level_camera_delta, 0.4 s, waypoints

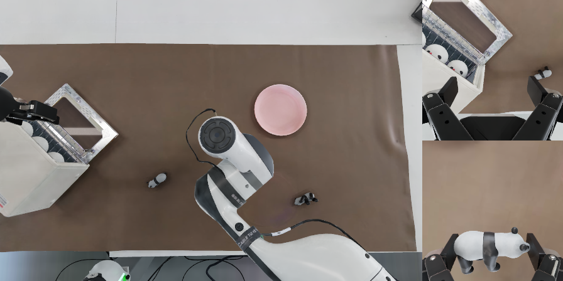R 47 766 71, 10 99 5, 25 2 -97, 81. L -421 554 107, 2 100 -9, 100 -2 0, 88. Camera 879, 0 99 11, 100 0 0

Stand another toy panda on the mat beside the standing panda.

R436477486535467449460
